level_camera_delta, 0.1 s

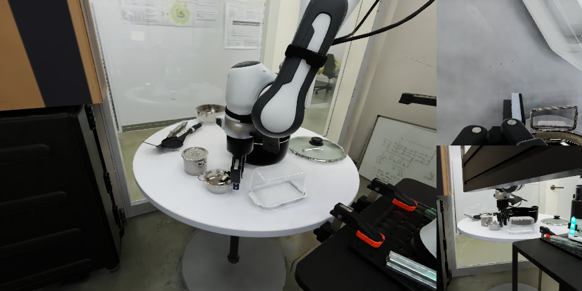R 67 387 538, 2 100 6, -23 6 -97, 54. Camera 423, 1 44 90, 100 -2 0

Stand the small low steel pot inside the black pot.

R498505502500499501501
